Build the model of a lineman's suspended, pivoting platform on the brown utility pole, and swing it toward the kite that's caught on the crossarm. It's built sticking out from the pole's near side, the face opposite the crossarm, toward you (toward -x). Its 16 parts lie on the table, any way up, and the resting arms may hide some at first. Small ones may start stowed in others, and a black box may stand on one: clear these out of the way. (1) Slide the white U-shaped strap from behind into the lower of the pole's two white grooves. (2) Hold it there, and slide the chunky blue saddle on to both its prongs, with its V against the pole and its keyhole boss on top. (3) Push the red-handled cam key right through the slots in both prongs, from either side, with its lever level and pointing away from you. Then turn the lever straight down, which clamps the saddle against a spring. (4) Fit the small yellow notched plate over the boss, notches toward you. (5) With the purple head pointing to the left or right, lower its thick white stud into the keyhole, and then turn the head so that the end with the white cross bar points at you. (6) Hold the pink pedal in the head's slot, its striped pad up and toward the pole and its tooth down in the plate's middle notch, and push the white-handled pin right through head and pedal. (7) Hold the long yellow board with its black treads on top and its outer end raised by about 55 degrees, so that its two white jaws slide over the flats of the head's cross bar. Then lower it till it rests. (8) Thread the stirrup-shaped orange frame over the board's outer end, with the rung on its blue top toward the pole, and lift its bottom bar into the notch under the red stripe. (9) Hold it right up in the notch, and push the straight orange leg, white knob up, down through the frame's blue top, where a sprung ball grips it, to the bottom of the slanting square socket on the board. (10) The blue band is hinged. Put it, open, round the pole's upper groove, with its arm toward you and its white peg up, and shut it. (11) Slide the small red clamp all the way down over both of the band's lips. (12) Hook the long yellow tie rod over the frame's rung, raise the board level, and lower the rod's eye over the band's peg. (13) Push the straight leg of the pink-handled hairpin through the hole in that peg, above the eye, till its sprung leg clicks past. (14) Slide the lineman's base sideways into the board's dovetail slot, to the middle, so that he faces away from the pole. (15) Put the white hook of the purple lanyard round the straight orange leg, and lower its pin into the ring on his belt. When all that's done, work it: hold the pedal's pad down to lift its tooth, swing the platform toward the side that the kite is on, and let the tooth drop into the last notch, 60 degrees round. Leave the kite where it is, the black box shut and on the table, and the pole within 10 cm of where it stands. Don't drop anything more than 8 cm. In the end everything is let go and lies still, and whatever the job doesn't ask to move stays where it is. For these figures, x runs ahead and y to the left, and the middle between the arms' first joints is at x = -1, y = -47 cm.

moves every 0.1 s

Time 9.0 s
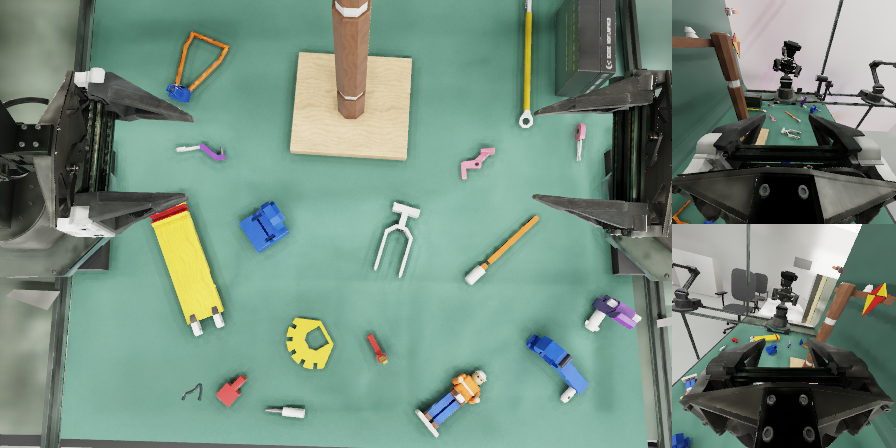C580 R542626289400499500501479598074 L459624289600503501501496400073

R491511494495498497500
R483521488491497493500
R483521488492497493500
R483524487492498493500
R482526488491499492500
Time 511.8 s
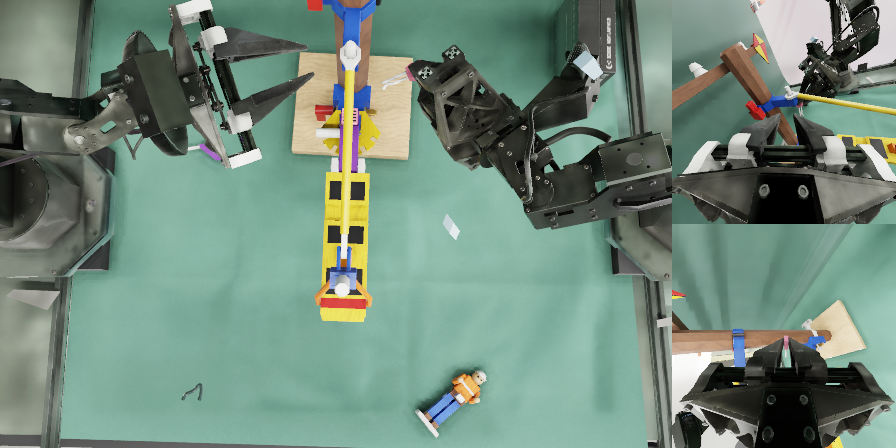C580 R517643321459539582537590477007 L488625313593513535528538412021

R498462493516512512500
R499461492516512514500
R499461489515510515500
R500462487515509515500
R501466487513507514500
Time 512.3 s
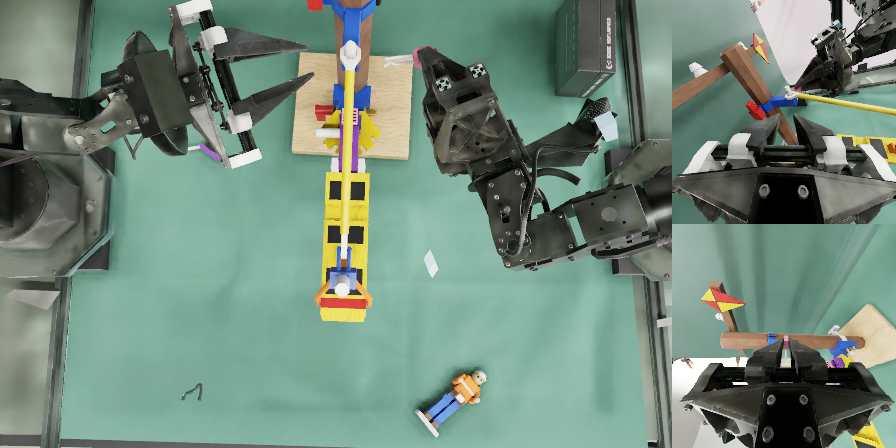C580 R518629318470513594515598491007 L488625313593513535528538412021

R501469486512506514500
R498474488510505512500
R495477489509504510500
R491484493506502506500
R490488496504500504500
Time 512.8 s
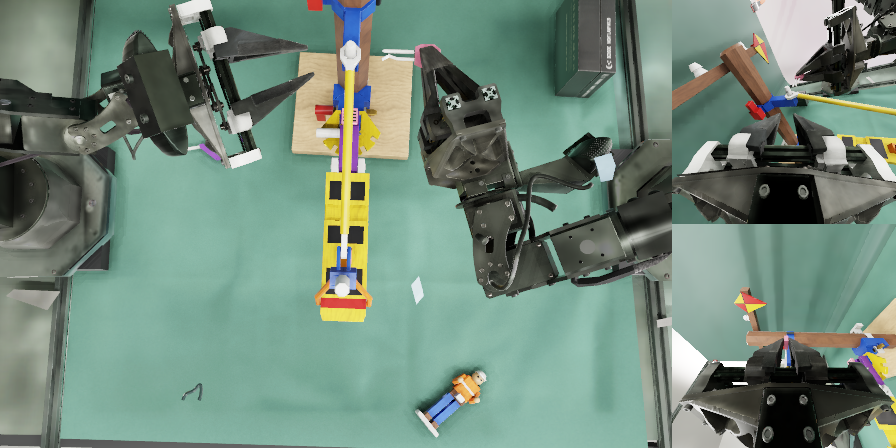C580 R517622315476499597501600501007 L488625313593513535528538412021

R490492498502500502500
R490493499
R490493500
R491494501
R494492501
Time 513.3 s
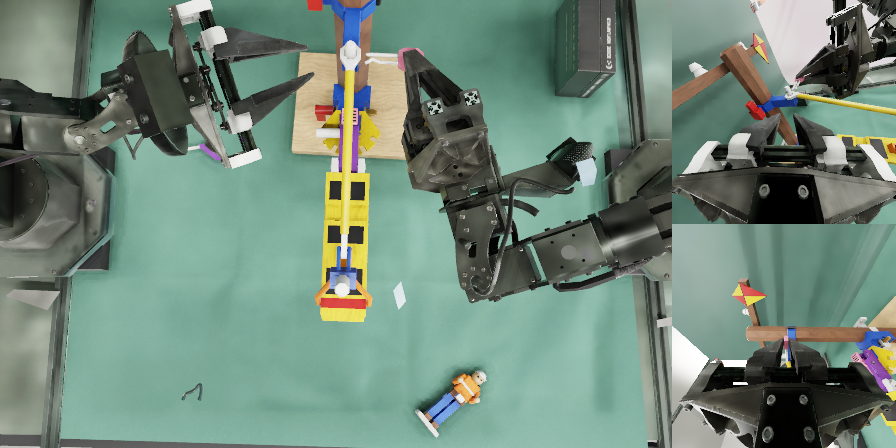C580 R513622314476499597500600501007 L488625313593513535528538412021

R497492502
R499493501
R499493502
R499493501
R499493502
R499495501
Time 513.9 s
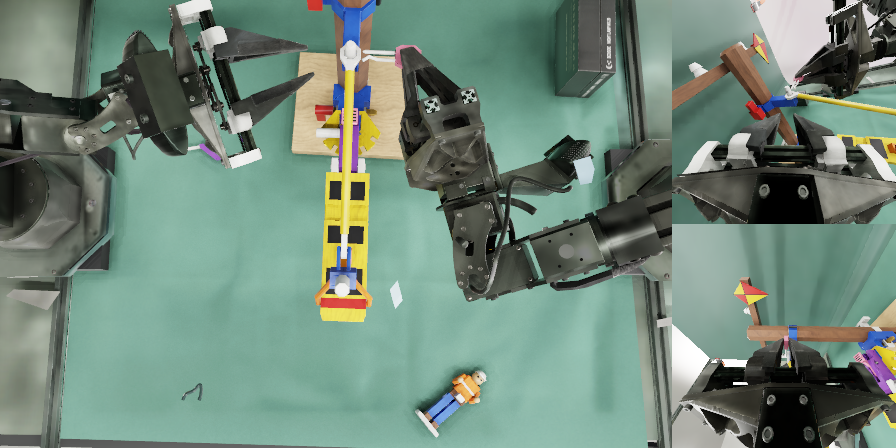C580 R512621314475498597500600502007 L488625313593513535528538412021

R500497500
R501497500
R501498500
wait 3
R500499500
hold
R499499500
hold
hold
R499499500501499501500
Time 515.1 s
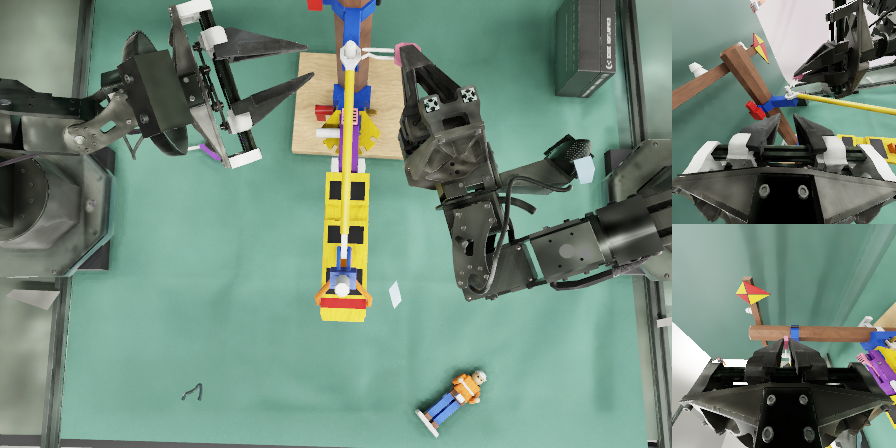C580 R512620314475497597500600503007 L488625313593513535528538412021

hold
R499500500
hold
R499501501
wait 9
R499501500
hold
R498501499
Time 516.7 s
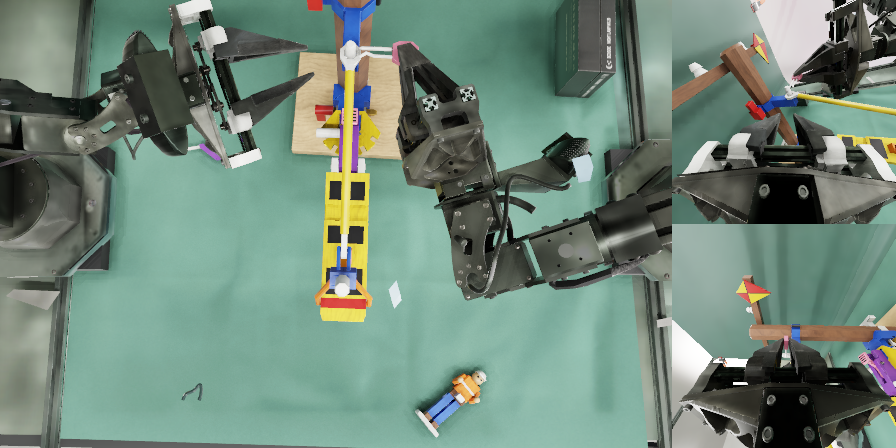C580 R511620314475496597499600503007 L488625313593513535528538412021

R498501500
hold
R499500499
R499499500
R498499500
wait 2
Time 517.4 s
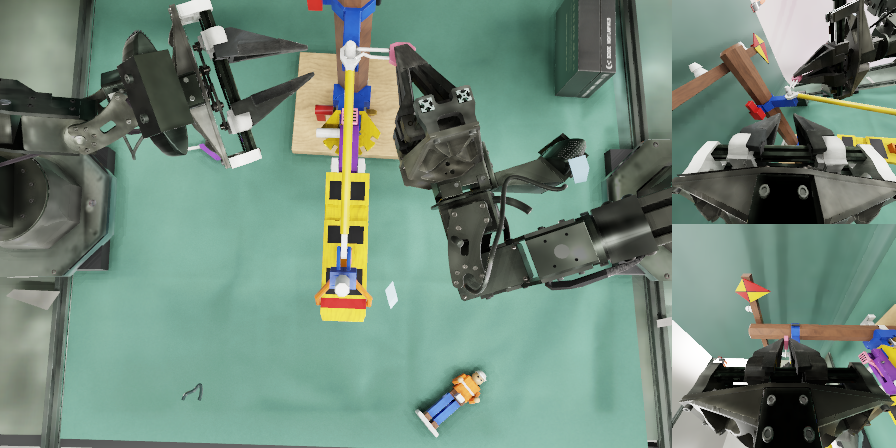C580 R511620314475496597499600503007 L488625313593513535528538412021

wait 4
R499501500
R498500500
R498500500
R498500500
R498500501
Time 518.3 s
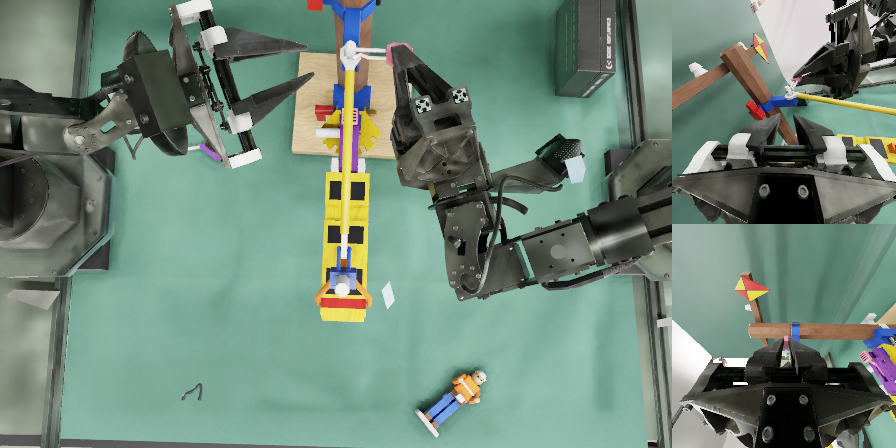C580 R510620314475496597499600503007 L488625313593513535528538412021

R498500501
R498500500
hold
hold
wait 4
R498500500
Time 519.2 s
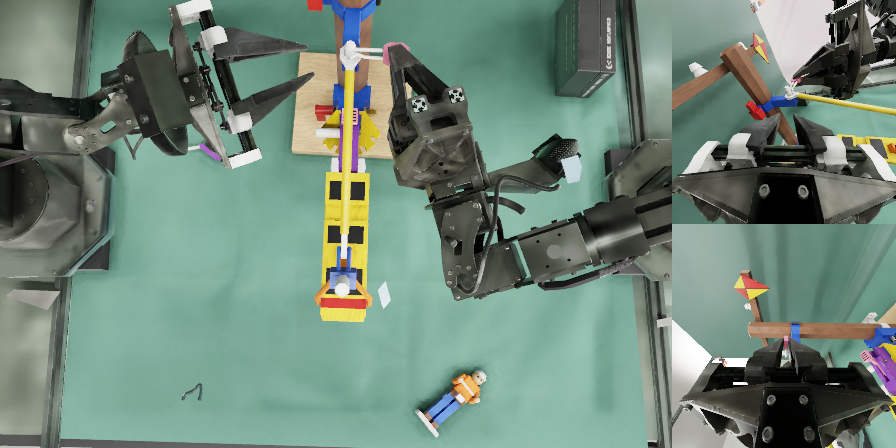C580 R509620314475496597499600503007 L488625313593513535528538412021

R496500500
R496500500
R496500501
R496500500
R495501500
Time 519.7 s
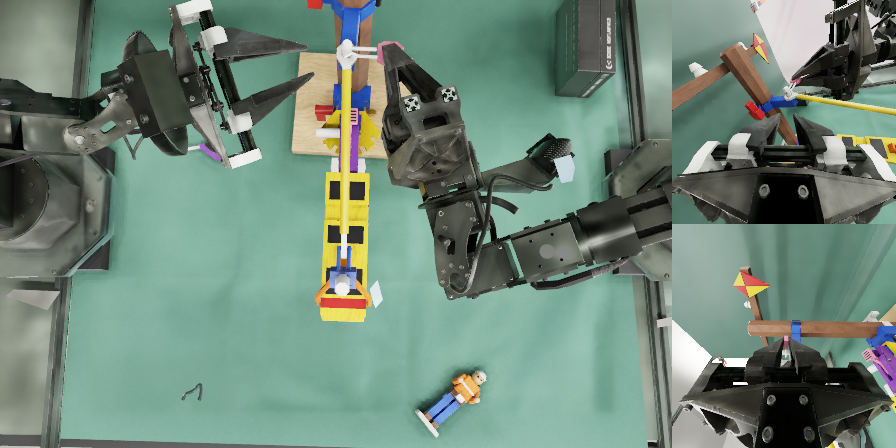C580 R508620314475496597499600503007 L488625313593513535528538412021

R495500500
R495501500
R495500500
R495501500
R495501500
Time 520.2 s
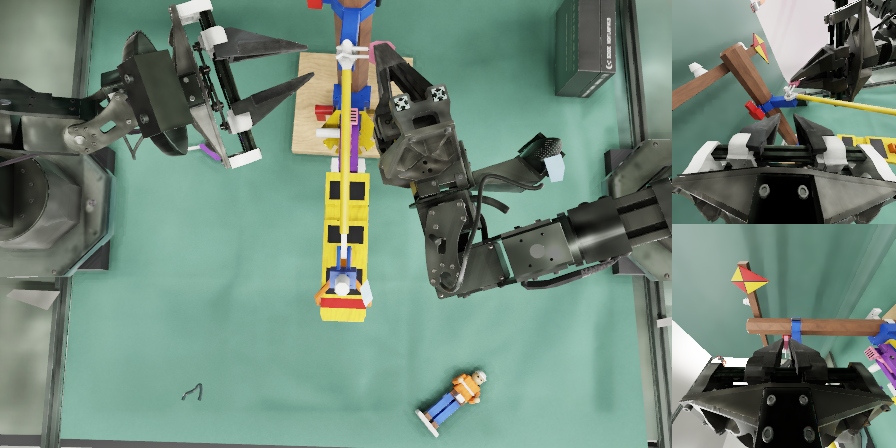C580 R506620315475496597499600504007 L488625313593513535528538412021

R495500500
R496500499
hold
hold
hold
hold
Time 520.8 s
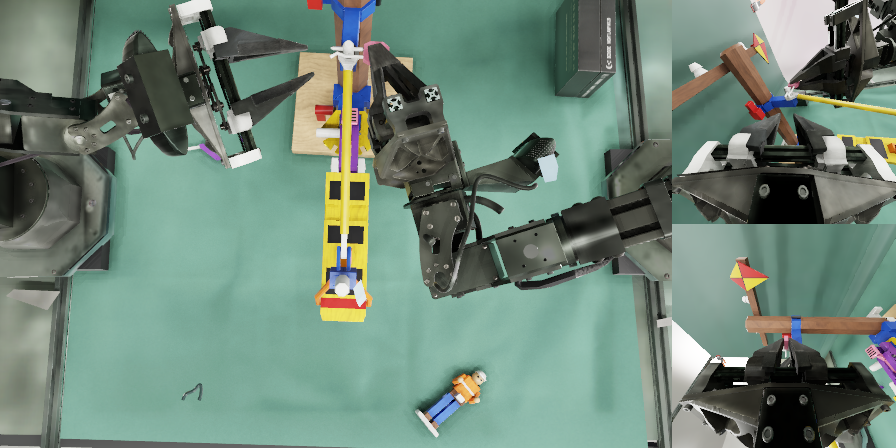C580 R505620315475496597499600504007 L488625313593513535528538412021

R500500500499500500512
R500500500500500500512
R501501500500500500507
hold
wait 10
R504500485500499499500
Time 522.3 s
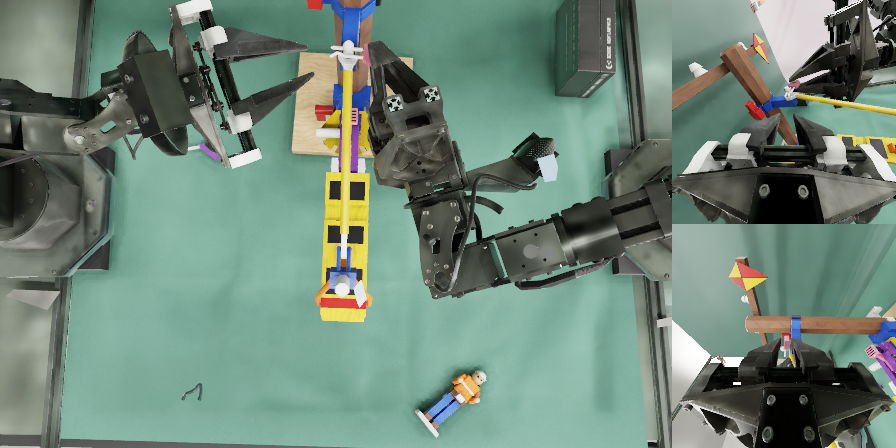C580 R505620314475496597499600504018 L488625313593513535528538412021

R507499471501498499500
R506499470
R507498471505493496526
R509498473508489492526
R509497474511486490515
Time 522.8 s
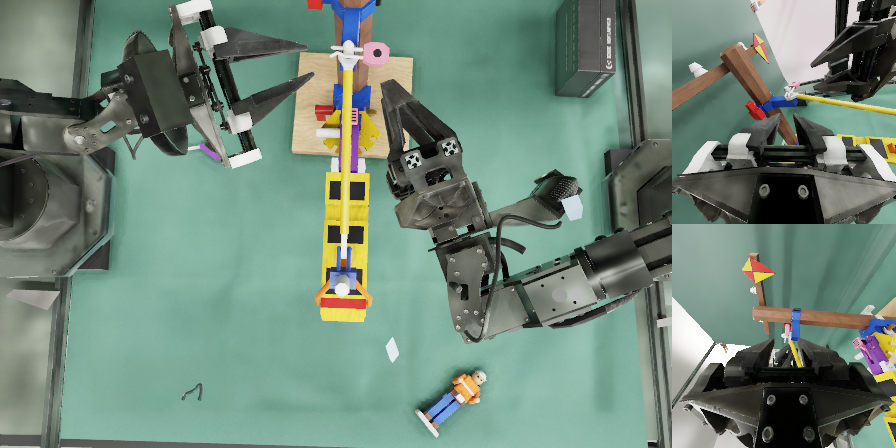C580 R508620303465491593505599511043 L488625313593513535528538412021

R508498473512484490500
R507502475513484490500
R507503476513485490500
R506505475513485489500
R507506475513484489500
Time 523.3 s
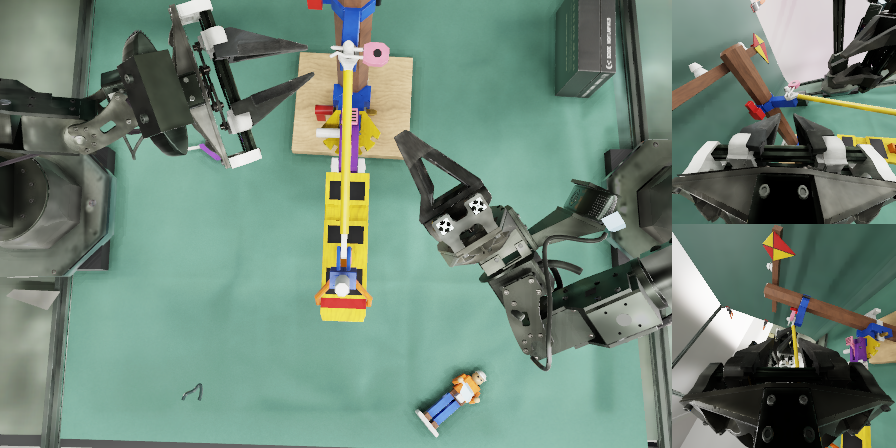C580 R511621293443482580514594532044 L488625313593513535528538412021

R507507475513484489500
R507509474513484489500
R507510474513484489500
R507511475513484489500
R507512475513484489500
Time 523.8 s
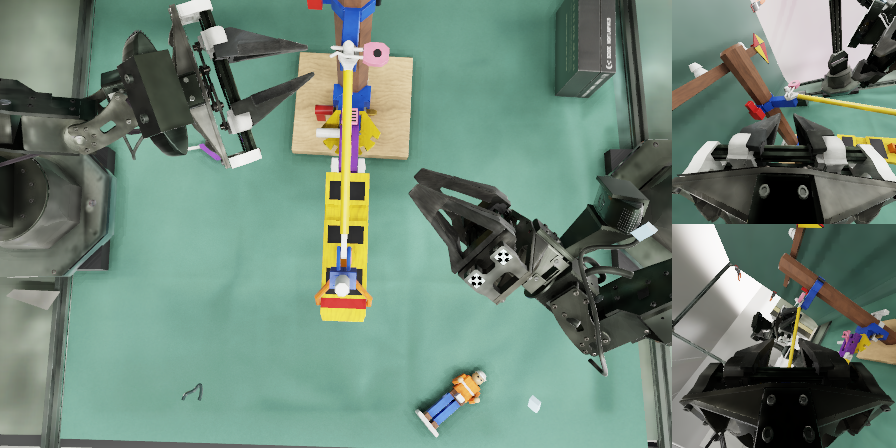C580 R514625283422479559518583553044 L488625313593513535528538412021

R507514475513484489500
R507515474513484489500
R507517474513485489500
R507518474513485489500
R507518474513484489500
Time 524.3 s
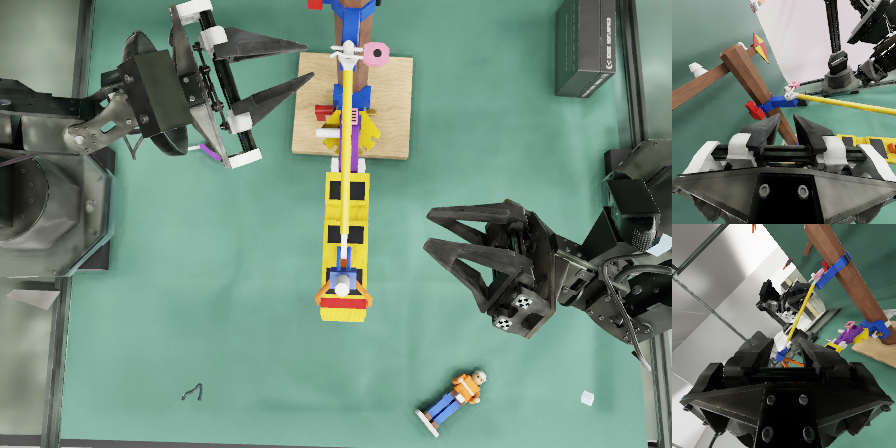C580 R517631272408484535516568572044 L488625313593513535528538412021

R507520475513484489500
R508521476514485489500
R508522475513484489500
R508523474513484489500
R508525474513484489500
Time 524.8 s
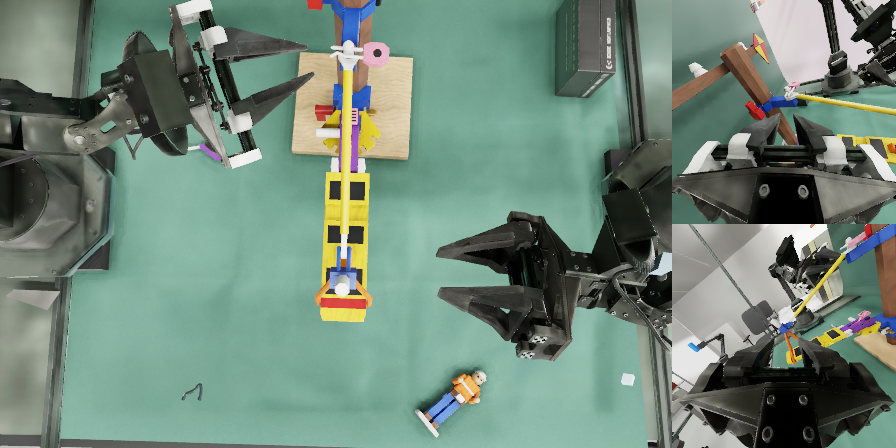C580 R521639262401494510506551586044 L488625313593513535528538412021

R508527475513485489500
R508527476513485489500
R508528477513485489500
R508529477513485488500
R508530478513485488500
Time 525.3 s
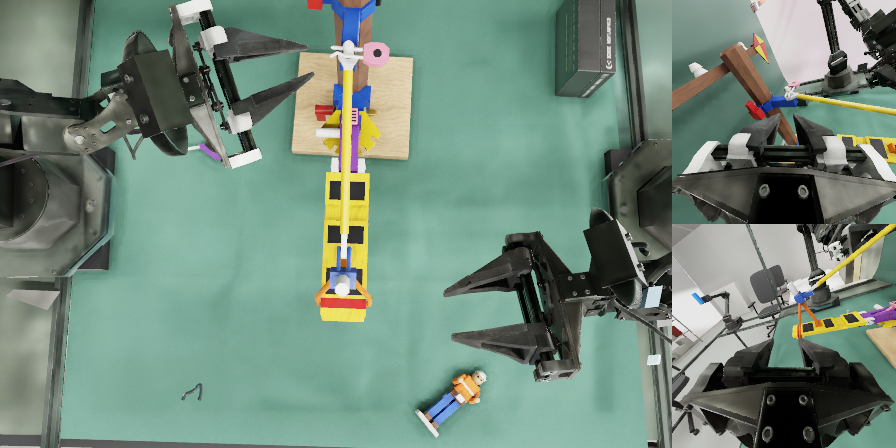C580 R524650251402511486490533594044 L488625313593513535528538412021

R508531478513485489500
R507532480513486489500
R507534479513486489500
R507537480513486488500
R506537480513486488500
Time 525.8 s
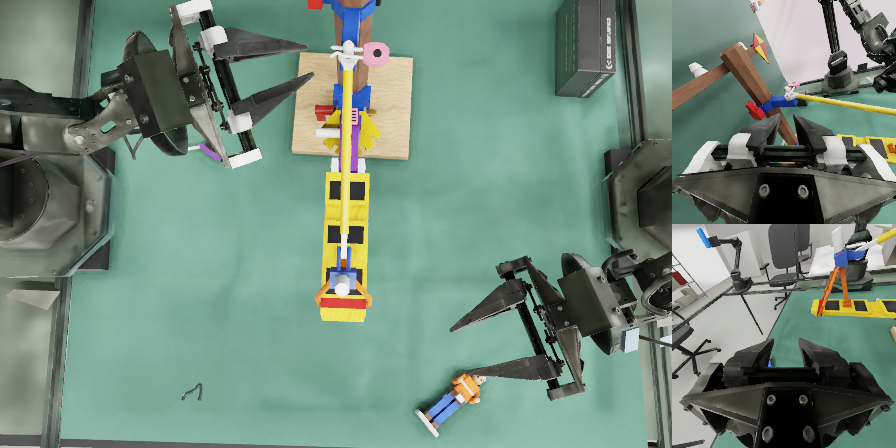C580 R529663241411531467471517594044 L488625313593513535528538412021

R505535480513486488500
R504534479512486489500
R504534477512486489500
R505534477511487490500
R504531479510488491500
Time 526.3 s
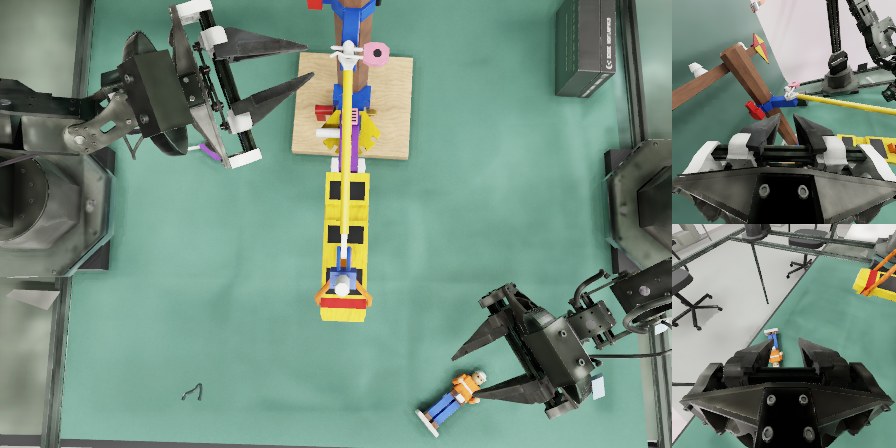C580 R533678232427552456451504587044 L488625313593513535528538412021

R502523484506492493500
R501519485505493494500
R500517486504494495500
R500515487504495496500
R500512489503496497500
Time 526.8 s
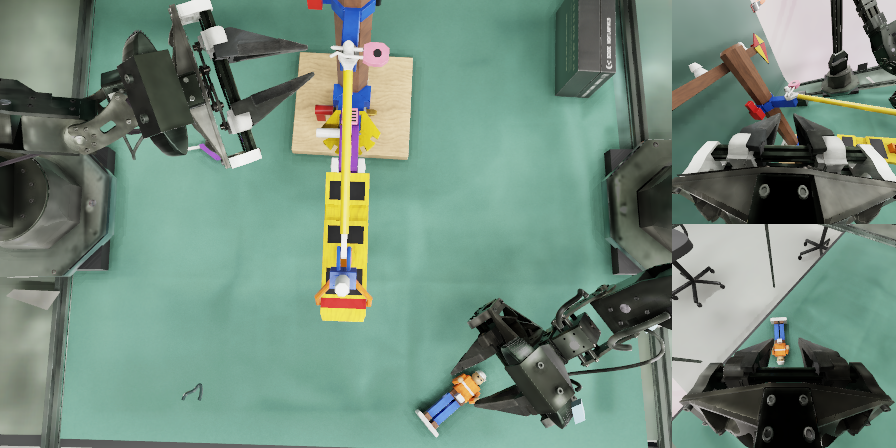C580 R535686228436562454442500581044 L488625313593513535528538412021

R500510490502497497500
R499508491501498497500
R498508491500498498500
R498508491500498498500
R498507492500499498500
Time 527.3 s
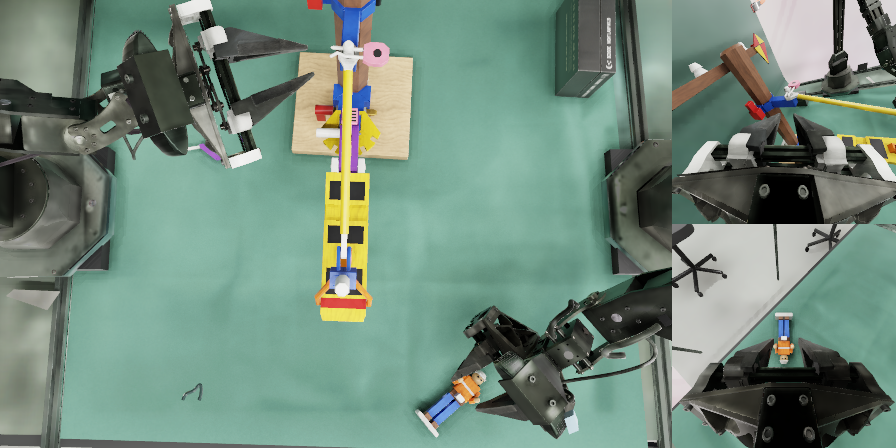C580 R536690226441566453438499578044 L488625313593513535528538412021

R498505493
R498503494
R498501494
R497500495
R497500495
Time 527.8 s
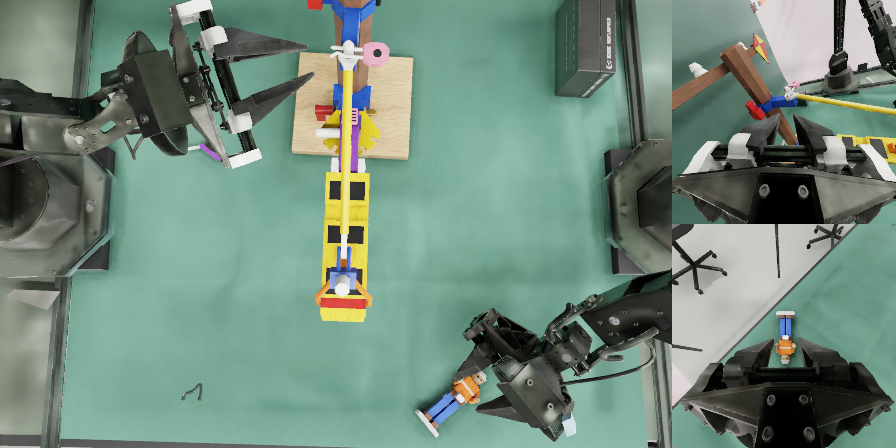C580 R536691226442567454437499578044 L488625313593513535528538412021

R496500495
R496500495
R497499497
R499500498
hold
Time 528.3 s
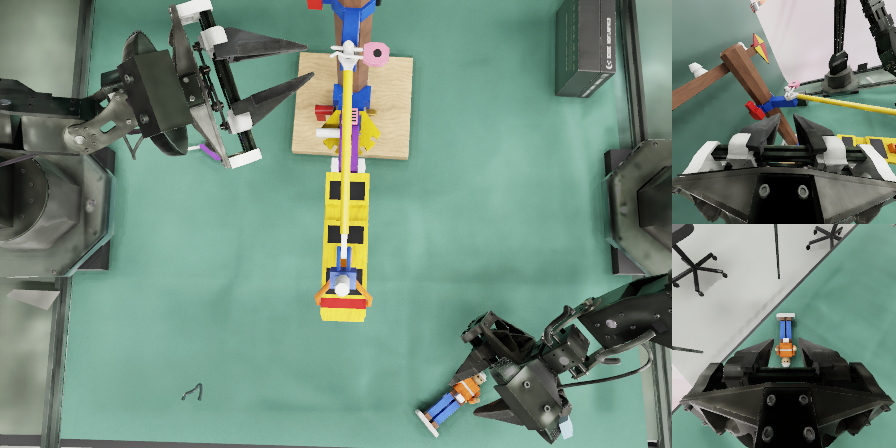C580 R535691225441566453438500578044 L488625313593513535528538412021

hold
hold
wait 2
R495505497501499499500
R489510494
R487513493
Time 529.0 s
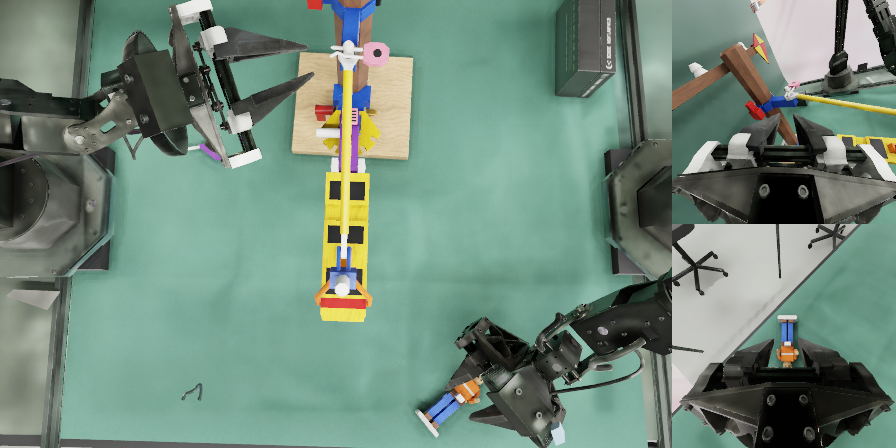C580 R534693222442567453437500578044 L488625313593513535528538412021

R487512493
R489508496
R490506497
R492505498
R492505499
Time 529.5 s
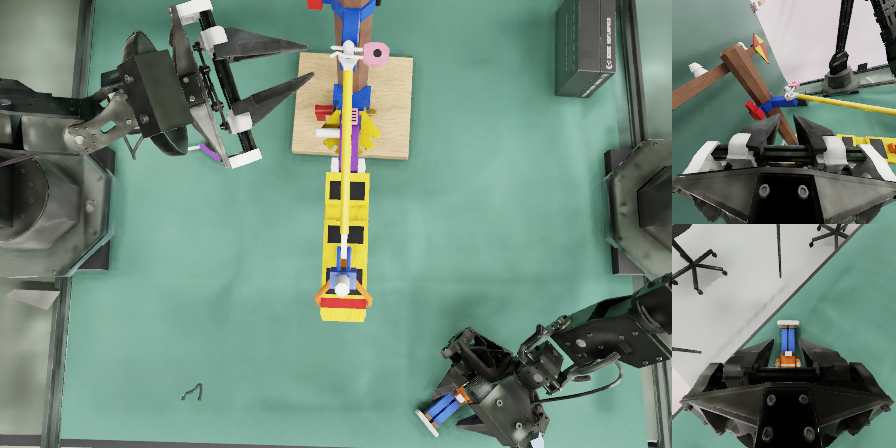C580 R530697219443567453437500577044 L488625313593513535528538412021

R493505499
R494503500
R493503500
R493504500
R494501500
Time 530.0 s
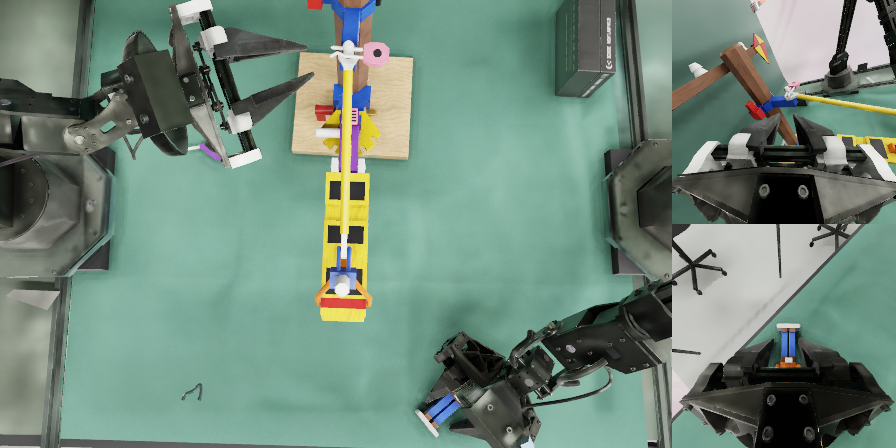C580 R528699218443567453437500577044 L488625313593513535528538412021

R496500502501501500492
R497500503501501500492
R499501503501501499495
R499500503
R499500503
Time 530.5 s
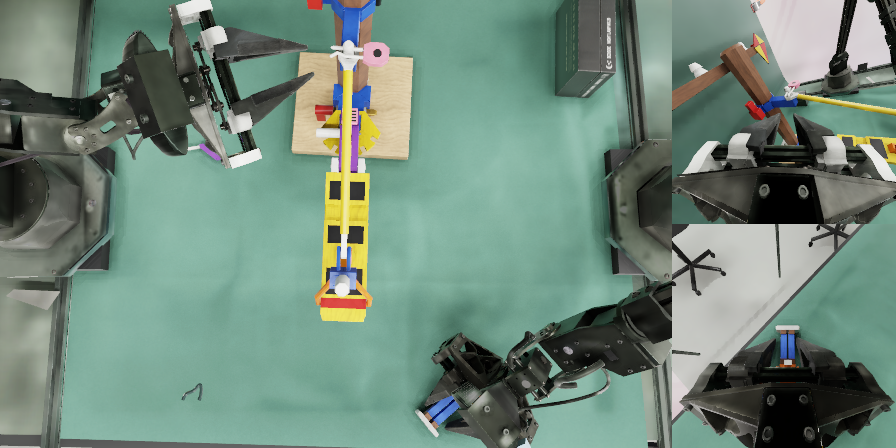C580 R528699218443567453437500578037 L488625313593513535528538412021

R499500503
R500501503
R499500503
R499500503
R500500502
R499500502
R500500501500500500473
R500500501500500500473
